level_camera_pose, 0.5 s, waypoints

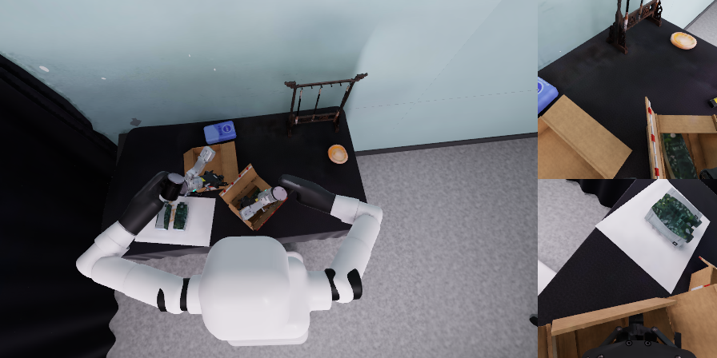R -144 1151 276, -75 65 -16, -49 -37 79, 0. L -219 1057 393, 49 76 43, 73 -9 -68, 0. Camera 1264, -1 94 34, 100 1 0
R464788319425565484451463579000 L445764348549576543573491432000

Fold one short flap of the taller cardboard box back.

R458788313425564483450462578000
